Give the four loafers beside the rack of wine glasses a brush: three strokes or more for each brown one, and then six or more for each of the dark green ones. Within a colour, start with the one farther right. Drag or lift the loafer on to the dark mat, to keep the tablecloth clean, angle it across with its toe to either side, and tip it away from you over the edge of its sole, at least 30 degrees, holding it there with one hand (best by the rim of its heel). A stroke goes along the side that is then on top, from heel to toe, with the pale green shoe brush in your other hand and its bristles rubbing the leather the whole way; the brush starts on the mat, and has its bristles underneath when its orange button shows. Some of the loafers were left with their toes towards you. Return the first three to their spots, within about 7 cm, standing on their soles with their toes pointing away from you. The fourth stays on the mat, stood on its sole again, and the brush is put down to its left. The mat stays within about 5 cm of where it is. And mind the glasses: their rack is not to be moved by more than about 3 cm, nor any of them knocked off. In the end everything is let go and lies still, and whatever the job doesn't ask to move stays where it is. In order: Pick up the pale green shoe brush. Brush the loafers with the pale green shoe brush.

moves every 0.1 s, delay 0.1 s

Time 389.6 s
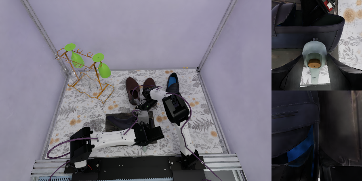C555 R502735343431552449519580557009 L508715327502570571600494504042

R504503497500499496492 L422500514496498518490
R504503497500499496492 L420497519492500516490
R504503497500499496492 L422497520489502515490
R504503497500499496492 L424501522486505513490
R504503497500499496492 L427508520484508513490
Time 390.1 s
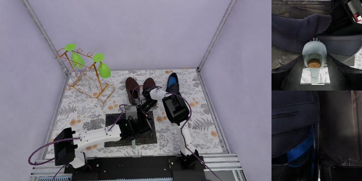C555 R502735343431552449519580557009 L489710333500575566600495505042

R504503497500499496492 L435512515483510512490
R504503497500499496492 L436515516483512512490
R504503497500499496492 L436518517483514511490
R504503497500499496492 L441519515484513510490
R504503497500498496492 L439521517487514510490
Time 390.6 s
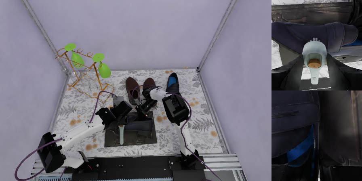C555 R502735343431552449519580557009 L473708341509585552600491498042

R504503497500498496492 L441523516487516509490
R504503497501498496492 L444523515488517507490
R504504498501499496492 L454502502490514508490
R504504498501499496492 L468481487492512507490
R504504498501499496492 L499479472495510504490
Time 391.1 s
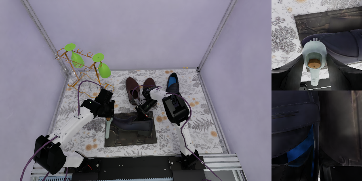C555 R502735343432552449519580557009 L454708347508590542600495492042

R504503497500499496492 L522481468499507500490
R504503497500499496492 L535491464502504497490
R504503497500499496492 L527497470
R504503498501499497492 L524500475502496497490
R504503498501499497492 L525503477503494497490
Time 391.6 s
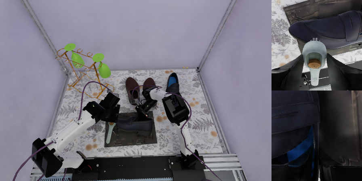C555 R502735343432552449519580557009 L465703338513589543598495481042

R504503498501499497492 L530505474504493497490
R504503497500499496492 L525505477502495496490
R504503498500499496492 L525508481503493496490
R504503498500499496492 L527511484504492496490
R504503498501499497492 L533514482505492496490
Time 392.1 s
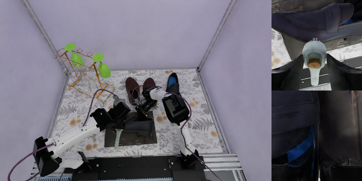C555 R502735343432552449519580557009 L477702330514586549598493484042

R503504498501499497492 L529515485503494497490
R503504498501499497492 L529517490504493497490
R504503498501499496492 L531517493505492496490
R504503498500499496492 L539517493506492496490
R504503498500499496492 L533513493505494496490
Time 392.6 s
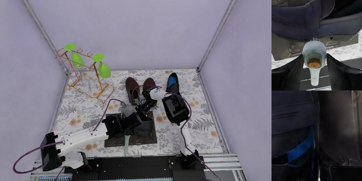C555 R502735343432552449519580557009 L491708323513583554599493487042

R504503498501499497492 L536506500506494494490
R504503498501499497492 L540499505508493493490
R503504498501499497492 L547496507509493492490
R504503498501499497492 L539498505508494494490
R504503498500499496492 L537500503507495494490
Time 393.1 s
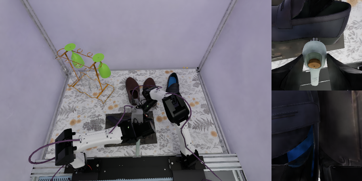C555 R502735343432552449519580557009 L504710322514578560599489491042

R504503498500499496492 L536497504508494495490
R504503498501499496492 L544495505509494494490
R504503498501499497492 L535497505508495495490
R504504498501499497492 L521512512505496498490
R504503498501499497492 L509523522503497499490
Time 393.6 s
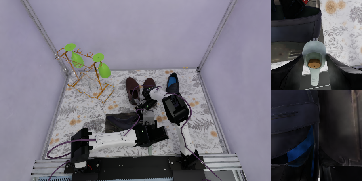C555 R502735343432552449519580557009 L520710322516572567599485493042

R504503498500499496492 L507529529502497499490
R504503498500499496492 L487525526503495505490
R504503498501499497492 L468520517503494512490
R504504498501499497492 L459512508503495515490
R504504498501499497492 L448509505503493518490
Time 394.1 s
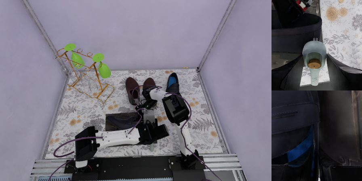C555 R502735343432552449519580557009 L521716328514571569599484497042

R504503498501499497492 L434509505503491522490
R504503498500499497492 L425510505503490525490
R504503498500499497492 L415508507502491527490
R504503498500499497492 L424509508502493525490
R504503498501499497492 L421506509500495525490
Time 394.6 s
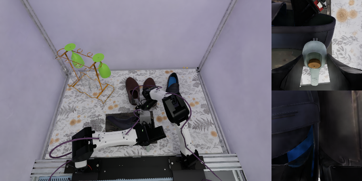C555 R502735343432552449519580557009 L510715327504570571600491503042

R504504498501499497492 L424503511500495522490
R504504498501499497492 L420500516496498519490
R504503498501499497492 L418498519492500517490
R504503498500499497492 L420498521489502516490
R504503497500499497492 L422502522486505515490
